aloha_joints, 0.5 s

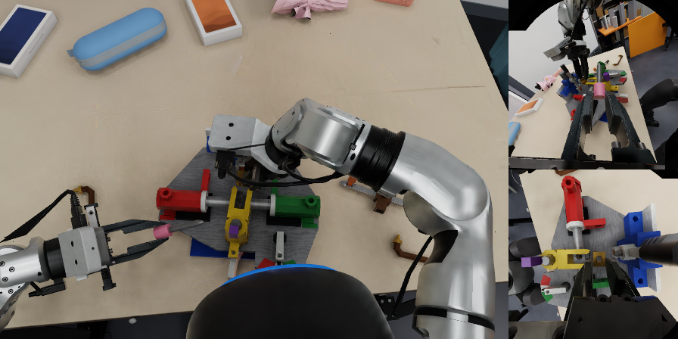R joints -97 -39 70 11 59 64 40, 322 -1 131, 13 42 -90, 96 -27 1, 18. L joints -52 95 -81 -3 -65 -55 -47, 230 126 175, 22 -95 -20, -92 -14 -38, 15. Camera 37 23 696, 46 -5 -89, -11 -99 0
[-0.901, 1.652, -1.422, -0.054, -1.131, -0.953, -0.825, 0.19, -1.692, -0.687, 1.224, 0.199, 1.026, 1.119, 0.691, 0.22]

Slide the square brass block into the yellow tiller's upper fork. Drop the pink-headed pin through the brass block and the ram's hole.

[-0.901, 1.652, -1.422, -0.054, -1.131, -0.953, -0.825, 0.00, -1.672, -0.704, 1.174, 0.102, 1.096, 1.186, 0.594, 0.00]
